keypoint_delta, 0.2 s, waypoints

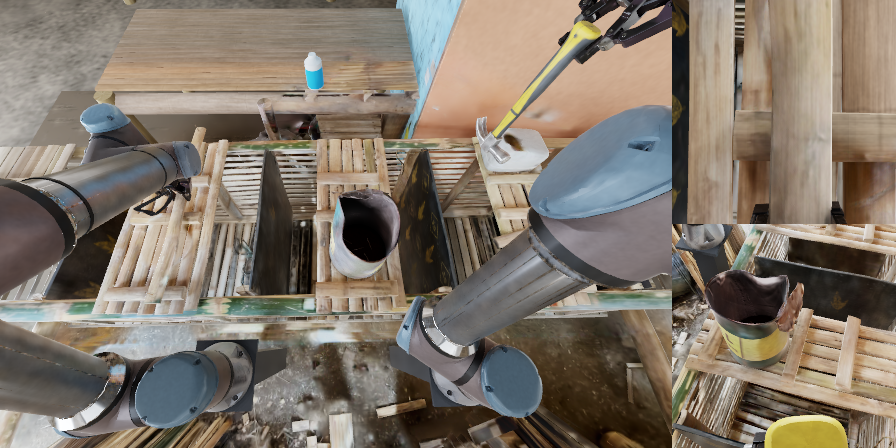R 397 263 440, -48 87 -14, -27 0 96, 38. L -487 715 417, 1 100 -3, -100 1 -5, 36. Camera 774, 1 91 41, 100 -1 0

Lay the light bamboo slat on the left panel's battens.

R500500500490500536510500464 L495499500535499502464500498
